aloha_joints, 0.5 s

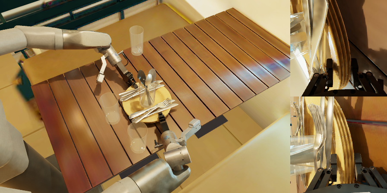R joints 53 27 -54 -42 98 55 18, 592 -101 30, 32 82 -47, 5 -51 -86, 22. L joints -60 31 75 -42 60 -57 15, 568 110 30, 23 -82 -52, -5 52 -85, 22. Camera 301 -463 847, 28 50 -82, 87 -49 1
[-1.055, 0.538, 1.317, -0.732, 1.053, -1.001, 0.266, 0.32, 0.917, 0.465, -0.949, -0.740, 1.717, 0.967, 0.321, 0.32]

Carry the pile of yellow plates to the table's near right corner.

[-1.101, 0.568, 1.401, -0.776, 0.962, -0.985, 0.247, 0.00, 0.940, 0.499, -1.010, -0.791, 1.821, 0.951, 0.267, 0.00]
